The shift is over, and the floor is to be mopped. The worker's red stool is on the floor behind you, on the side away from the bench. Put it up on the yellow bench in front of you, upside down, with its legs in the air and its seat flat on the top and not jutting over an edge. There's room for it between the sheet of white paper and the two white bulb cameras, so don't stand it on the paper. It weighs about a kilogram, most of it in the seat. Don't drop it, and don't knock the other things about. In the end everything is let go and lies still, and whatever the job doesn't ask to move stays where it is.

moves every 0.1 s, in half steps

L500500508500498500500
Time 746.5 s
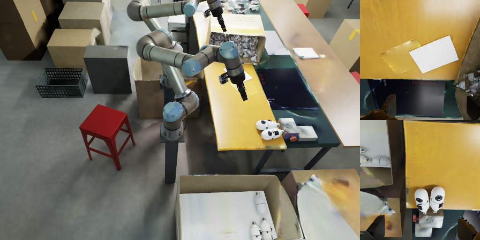C550 R598722482546589502494501600087 L589717638550587502492502600088

L502500515500494502500
L503500536501486504500
L505500551501480504500
L502500579500470506500
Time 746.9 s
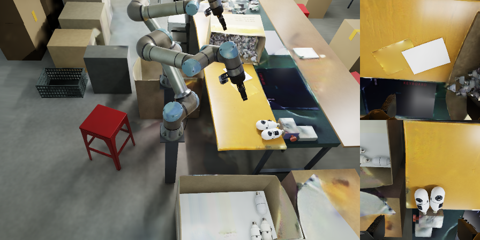C550 R598722482546589502494501600087 L589717645547588507482502598088

L500502595500466508500
L493504614499458510500
L487506623499456510500
L475508630498454510500
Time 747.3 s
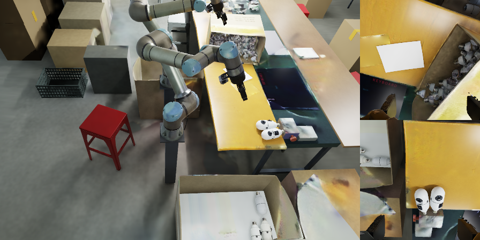C550 R598722482546589502494501600087 L588718666539590518458501591088

L468510630497454512500
L459514628497456512500
L453514624497456512500
L441516623498456510500
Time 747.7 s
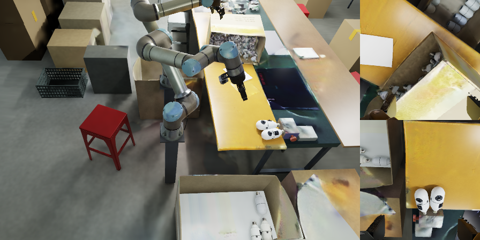C550 R598722482546589502494501600087 L580721689526593525434498575088

L434516621498456510500
L424518617498456510500
L417518613496456509500
L408520607496456509500
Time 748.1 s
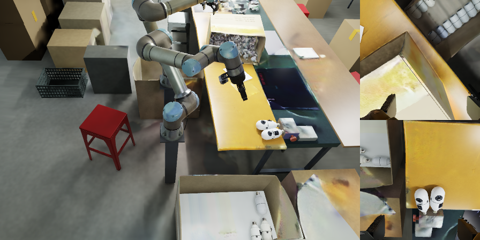C550 R598722482546589502494501600087 L566724711513595529416495554088

L403522603494458509500
L395524595494458509500
L390524591494458509500
L382524581494458507500
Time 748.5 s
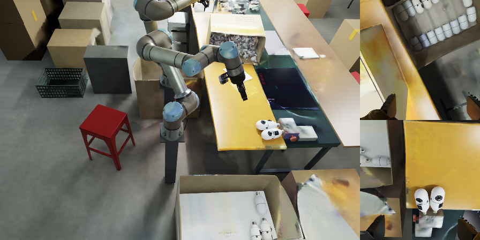C550 R598722482546589502494501600087 L547728728500596527405492530088

L379524576494460507500
L371524566494460507500
L370526562494460509500
L363526551492460506500
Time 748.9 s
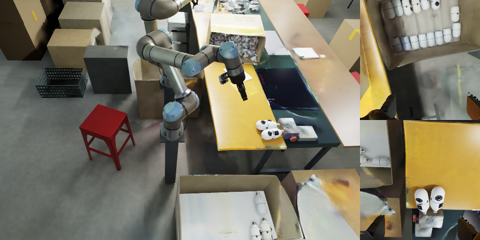C550 R598722482546589502494501600087 L523733740490597522401488505088

L362528545492460506500
L357526533492460506500
L358528529492460506500
L353528518492462506500
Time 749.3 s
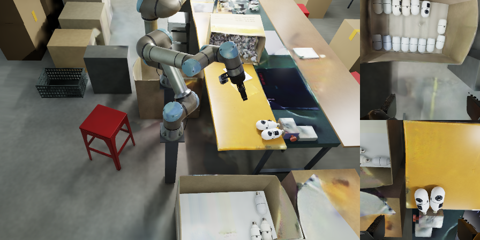C550 R598722482546589502494501600087 L497738746481597513403484481088

L352528511491462504500
L352528499491462504500
L353528495491460504500
L354530481493462504500
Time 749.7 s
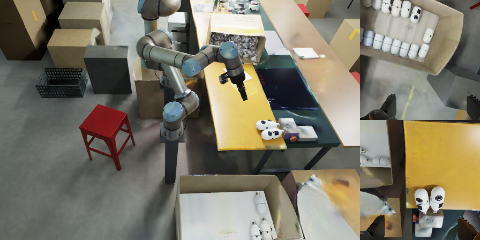C550 R598722482546589502494501600087 L470743746477597503411480459088

L353528477491462504500
L355530463491462504500
L358530459491462504500
L361528448491464502500
